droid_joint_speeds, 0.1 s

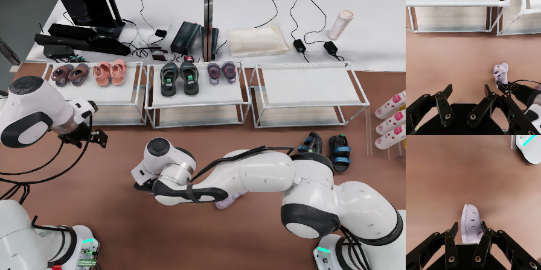R joints 60 55 14 -72 -4 138 -108, 263 239 51, -7 24 -97, 4 97 24, 66. L joints -49 -40 32 -155 22 117 -35, 335 438 253, 0 0 -100, 4 -100 0, 83. Camera 6 6 1012, 46 2 -89, 3 -100 0

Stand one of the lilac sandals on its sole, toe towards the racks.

[0.00, -0.06, -0.01, -0.12, -0.01, 0.07, 0.01, 0.71, 0.00, 0.00, 0.00, 0.00, 0.00, 0.00, 0.00, 0.02]
